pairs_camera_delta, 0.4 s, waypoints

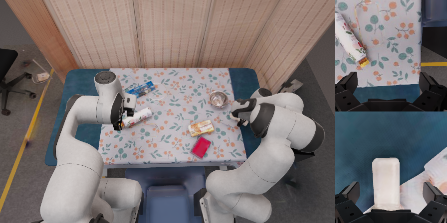R 481 57 1297, -3 47 88, -64 67 -37, 85. L -221 41 960, -4 48 88, -4 88 -48, 85. Camera 1190, 2 -47 -88

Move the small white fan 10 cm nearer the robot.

R: position x=+6 y=-2 z=+2 rotation rx=-0.2 ry=+0.1 rz=-0.9
